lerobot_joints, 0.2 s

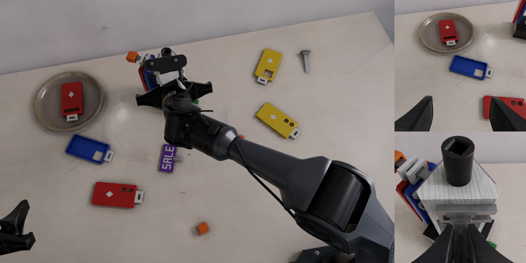R joints 36 124 -102 -51 45 73, 487 -8 178, 77 -2 -64, -2 -100 0, 11. L joints 36 56 -35 -52 51 76, 257 332 240, 76 -19 -62, -24 -97 1, 53. Camera 116 11 764, 37 -8 -92, -21 -98 0
{"right_j1.pos": 35.6, "right_j2.pos": 124.4, "right_j3.pos": -101.5, "right_j4.pos": -50.6, "right_j5.pos": 44.8, "right_j6.pos": 73.1, "right_grip.pos": 12, "left_j1.pos": 36.2, "left_j2.pos": 56.2, "left_j3.pos": -34.6, "left_j4.pos": -51.6, "left_j5.pos": 51.2, "left_j6.pos": 76.0, "left_grip.pos": 53}

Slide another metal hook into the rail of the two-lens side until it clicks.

{"right_j1.pos": 35.8, "right_j2.pos": 125.0, "right_j3.pos": -102.3, "right_j4.pos": -51.3, "right_j5.pos": 45.1, "right_j6.pos": 73.0, "right_grip.pos": 0, "left_j1.pos": 36.2, "left_j2.pos": 56.2, "left_j3.pos": -34.6, "left_j4.pos": -51.6, "left_j5.pos": 51.2, "left_j6.pos": 76.1, "left_grip.pos": 53}
